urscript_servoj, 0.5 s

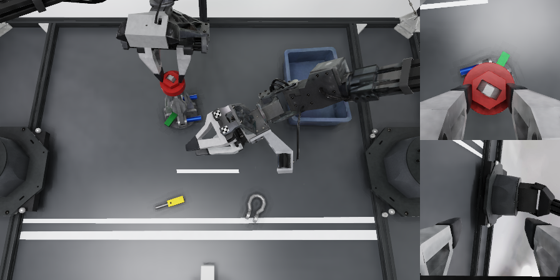R joints -20 15 36 119 49 126, 18 18 154, -40 88 -26, -11 23 97, 57. L joints 33 24 -16 -23 97 128, 156 68 187, -47 1 -89, 8 100 -3, 30. Camera -130 -14 704, 29 1 -96, 0 -100 -1
servoj([-0.3542, 0.2651, 0.6357, 2.0761, 0.8533, 2.1930]) # right
rq_move(1) # right
servoj([0.5702, 0.4219, -0.2818, -0.4051, 1.6995, 2.2311]) # left
rq_move(123) # left

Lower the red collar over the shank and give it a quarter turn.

rq_move(0) # right
servoj([0.5718, 0.4307, -0.2522, -0.4043, 1.6640, 2.2440]) # left
rq_move(255) # left
